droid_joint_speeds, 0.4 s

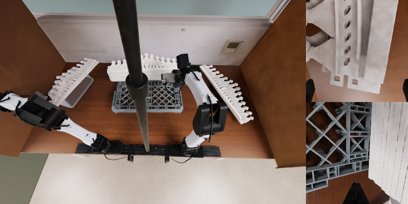R joints 11 92 82 -49 -4 -84, 397 -159 216, 49 16 -86, 86 8 50, 0. L joints 73 113 95 -62 13 82, 169 634 140, 29 9 -95, -19 -97 -15, 93. Camera -145 -47 863, 50 2 -86, 5 -100 0

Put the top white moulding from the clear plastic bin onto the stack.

[0.00, 0.00, 0.00, 0.00, 0.00, 0.00, 1.00, 0.01, -0.01, -0.14, 0.12, 0.00, 0.01, 0.00]
